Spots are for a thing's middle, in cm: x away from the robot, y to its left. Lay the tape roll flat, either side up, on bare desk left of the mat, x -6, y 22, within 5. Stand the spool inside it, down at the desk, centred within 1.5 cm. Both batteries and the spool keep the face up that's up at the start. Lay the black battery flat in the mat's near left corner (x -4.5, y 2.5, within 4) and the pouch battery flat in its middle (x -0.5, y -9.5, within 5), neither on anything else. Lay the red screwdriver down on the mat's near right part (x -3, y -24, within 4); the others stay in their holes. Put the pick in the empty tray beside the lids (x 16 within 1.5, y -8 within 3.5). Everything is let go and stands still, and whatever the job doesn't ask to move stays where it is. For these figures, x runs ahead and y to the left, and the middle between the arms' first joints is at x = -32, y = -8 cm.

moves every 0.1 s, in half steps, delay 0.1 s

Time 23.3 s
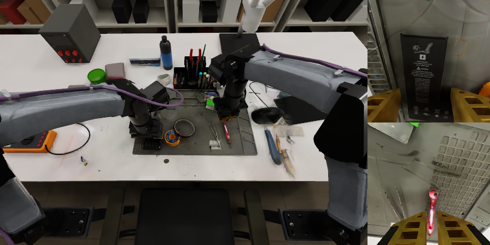C563 R539628318501599487598502521004 L467634303500600499600500498050

R516430483510444496500 L498420501499504503500
R513432487510442496500 L498422501499508503480
R513430490511440498500 L500426500500510500480
R511432491513438499500 L504436502500516500490
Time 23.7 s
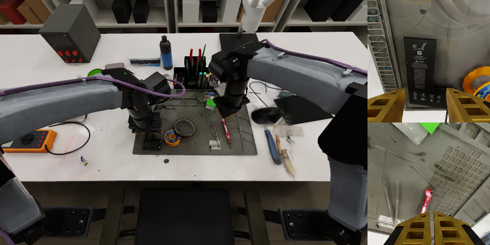C563 R540626320504600492590500544000 L468627304500600500600500498035

R507434493514438501500 L507442503503522501500
R507436496514438501500 L513448506503526501500
R509444492513438499500 L515456505503528501500
R511452491511438495500 L518466503501528502500
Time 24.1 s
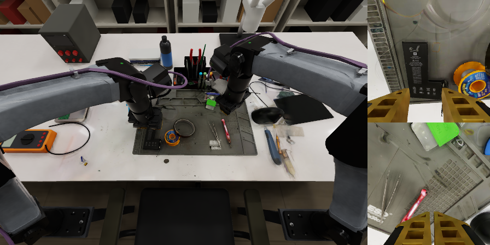C563 R540622323503600500575498566000 L471621307501600502600499491030

R512456493510438494500 L518472503501530502500
R510454496509440492500 L518472503501530502500
R512454497510440489500 L518472506503530501500
R511454498512440488500 L519470505504530500500
